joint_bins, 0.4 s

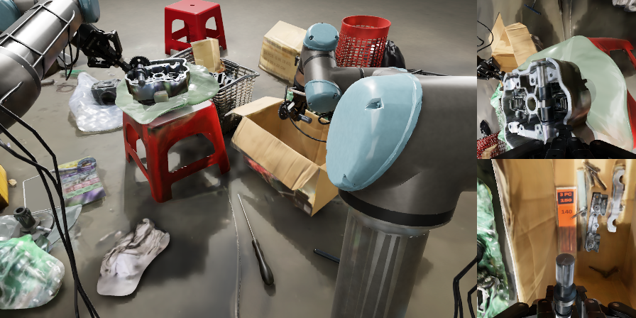R joints 92 -70 91 -134 -90 -40, 701 -150 225, 39 2 -92, -62 74 -25, 28. L joints 99 -63 61 -89 -133 -2, 686 360 375, 12 -67 -73, -12 72 -68, 0. Camera -123 -3 759, 75 4 -66, 5 -100 1

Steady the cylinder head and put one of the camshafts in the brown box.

131 158 137 89 127 131 3 128 128 128 128 128 128 0
